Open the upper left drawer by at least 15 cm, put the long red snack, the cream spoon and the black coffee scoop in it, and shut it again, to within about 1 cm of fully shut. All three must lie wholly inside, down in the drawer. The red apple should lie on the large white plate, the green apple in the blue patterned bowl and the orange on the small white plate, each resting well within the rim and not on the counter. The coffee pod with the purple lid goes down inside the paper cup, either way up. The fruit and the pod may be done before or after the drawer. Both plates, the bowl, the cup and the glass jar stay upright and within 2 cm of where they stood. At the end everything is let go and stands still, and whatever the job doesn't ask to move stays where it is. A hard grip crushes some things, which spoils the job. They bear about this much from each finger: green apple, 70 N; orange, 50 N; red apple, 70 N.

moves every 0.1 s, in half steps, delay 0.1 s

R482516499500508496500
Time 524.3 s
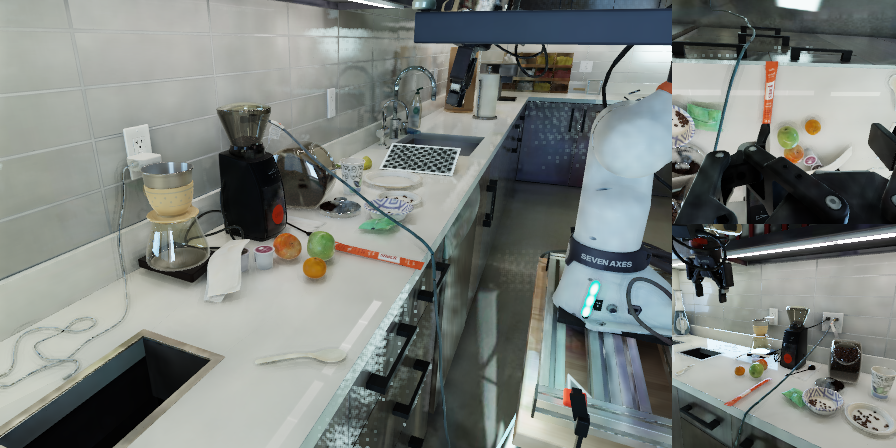C521 R561531490478597493466485407088e676473430

R465530497499516493500
R426568494501526489489
R394598491500530487489
R369626486499532486491
R356642484496532482500
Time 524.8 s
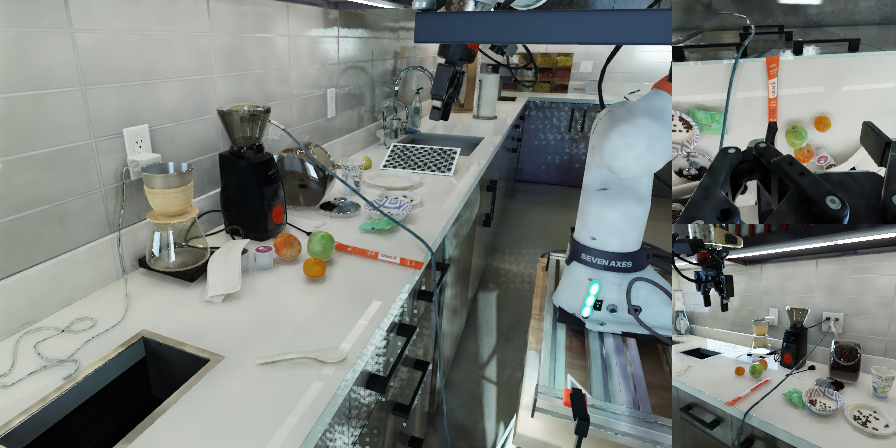C521 R550542489481598497453488412077e666467433

R352648484495532484500
R347648484495532484500
R343644484495532484500
R338638485495532484500
R333638485494534486500
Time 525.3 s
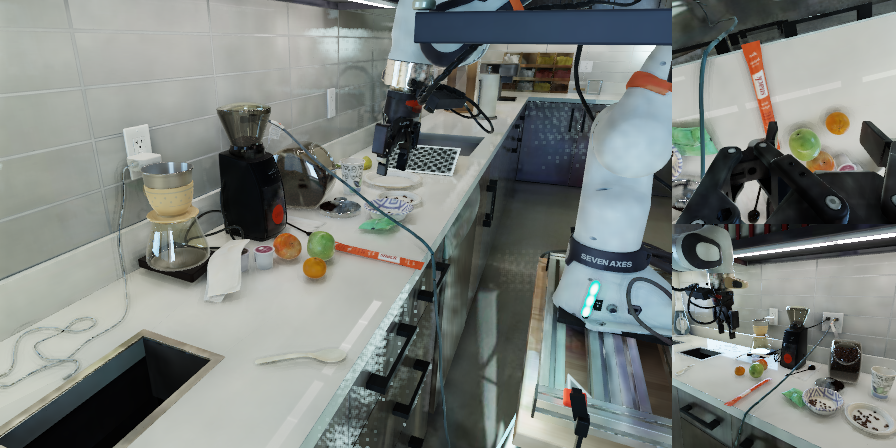C521 R526569486489599501437493423076e635457445

R331642489495534484500
R337640494497532485500
R343636497497530485500
R365612498498524487500
R385590499498520490500
